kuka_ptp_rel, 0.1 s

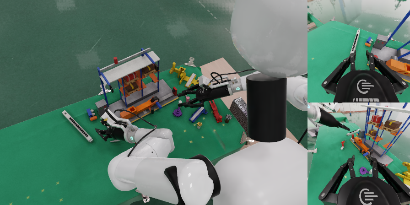R joints 63 -57 -37 30 -56 -68 -24, 490 -73 151, 40 81 -44, 90 -43 4, 52. L joints -61 72 84 -78 15 -85 -21, 542 317 101, 71 42 -56, 50 -86 -1, 40. Camera -133 351 1196, 52 -24 -82, -42 -91 0

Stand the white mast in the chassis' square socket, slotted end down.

R: GRIP(52.6)
L: PTP_REL {A1 2.05, A2 -1.54, A3 1.26, A4 3.29, A5 3.42, A6 4.12, A7 -3.61}
L: GRIP(40.0)
